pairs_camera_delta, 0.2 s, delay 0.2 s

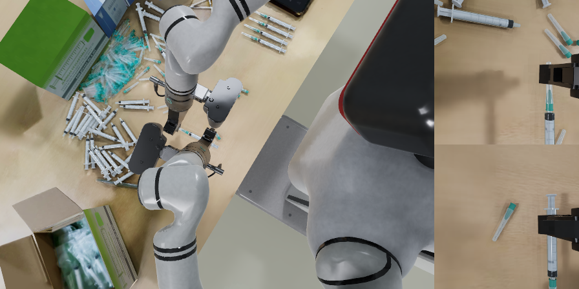R -99 -44 713, -17 34 93, -43 82 -38, 4. L -23 -4 711, 13 -20 97, 42 -87 -23, 8. Camera 754, 1 -9 -100

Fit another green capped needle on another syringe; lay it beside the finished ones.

R: position x=+0 y=-1 z=+0 rotation rx=+0.0 ry=+0.1 rz=+0.1 grip=-4 | L: position x=-2 y=+3 z=-11 rotation rx=+0.1 ry=-0.1 rz=+0.0 grip=+15
